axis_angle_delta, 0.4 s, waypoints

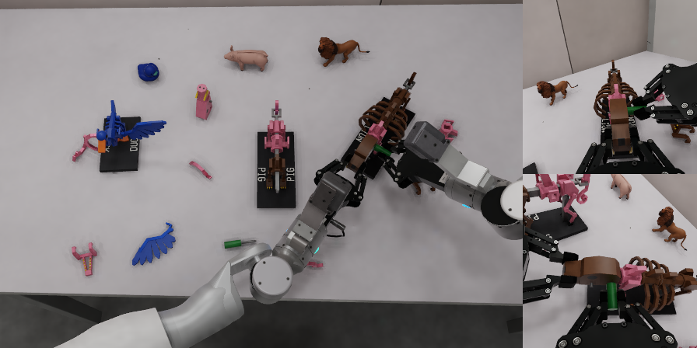R 529 -230 94, 63 57 -53, 76 -57 30, 12. L 507 -172 94, 80 -59 -10, -60 -80 -1, 21. Camera 156 -5 848, 41 0 -91, -3 -100 -1

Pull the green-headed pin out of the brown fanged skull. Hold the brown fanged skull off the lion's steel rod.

right position: -3.0 -4.1 0.1; gripper: 0.0
left position: -0.1 -0.1 0.0; rotation: -0.14 0.12 -0.98 0.2; gripper: 0.0
